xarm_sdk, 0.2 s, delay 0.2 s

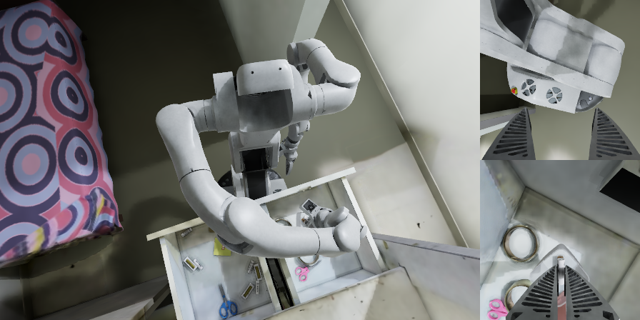R 93 178 78, 0 0 -100, -60 80 0, 12. L -214 184 -268, 37 -15 -92, -90 -31 -31, 119. Base. Camera 20 -102 1055, -23 3 -97, 14 99 0
right.set_servo_cartesian([93.2, 178.2, 78.2, -179.7, 0.1, -143.1])
right.set_gripper_position(84)
left.set_servo_cartesian([-214.0, 184.4, -268.3, -161.1, -14.2, -76.0])
left.set_gripper_position(840)
base.move(0.0, 0.0, 0.0)

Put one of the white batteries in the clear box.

right.set_servo_cartesian([92.2, 177.4, 65.3, -179.6, 0.1, -143.0])
right.set_gripper_position(0)
left.set_servo_cartesian([-214.3, 184.5, -268.3, -161.1, -14.2, -76.1])
base.move(-0.1, -0.2, 0.0)
